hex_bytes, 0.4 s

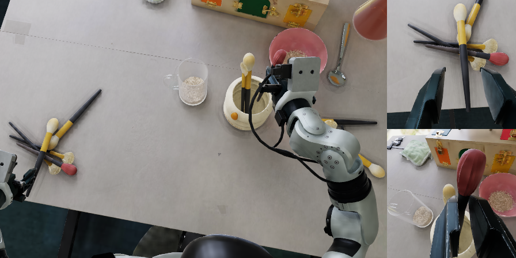R 149 697 293, -21 47 86, 97 21 12, 10. L -351 825 131, 14 78 61, 96 4 -27, 39. Camera 908, 0 97 25, 100 0 0

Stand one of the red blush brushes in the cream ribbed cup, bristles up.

6A2830888805805804FFF7EB849923815862715A93
